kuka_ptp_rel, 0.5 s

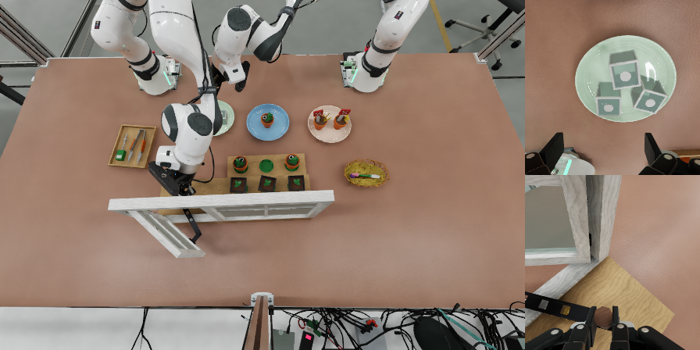R joints 83 45 -59 -111 5 139 72, 608 -309 136, 32 -47 -82, -69 -71 14, 20. L joints 52 -54 -111 -100 -79 124 -111, 183 -192 174, -6 -41 -91, 99 -16 1, 86. Camera 823 26 935, -33 -2 -94, 0 100 -2

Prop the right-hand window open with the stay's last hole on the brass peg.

R: PTP_REL {A1 1.28, A2 -0.22, A3 -0.48, A4 -2.65, A5 -0.21, A6 3.20, A7 1.91}
R: GRIP(6.4)
